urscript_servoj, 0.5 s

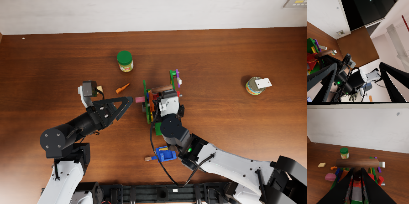R joints 53 87 33 39 41 8, 329 -2 186, 97 18 -19, 19 -98 2, 15. L joints 0 60 20 64 63 -91, 254 101 316, 43 -88 20, -39 2 92, 92. Camera 67 31 785, 36 0 -93, -2 -100 -1
servoj([0.9226, 1.5113, 0.5812, 0.6828, 0.7167, 0.1359]) # right
rq_move(215) # right
servoj([0.0069, 1.0512, 0.3526, 1.1220, 1.0990, -1.5949]) # left
rq_move(15) # left

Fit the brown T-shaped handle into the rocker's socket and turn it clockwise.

servoj([0.9838, 1.5779, 0.6603, 0.6235, 0.9225, 0.2302]) # right
rq_move(255) # right
rq_move(13) # left
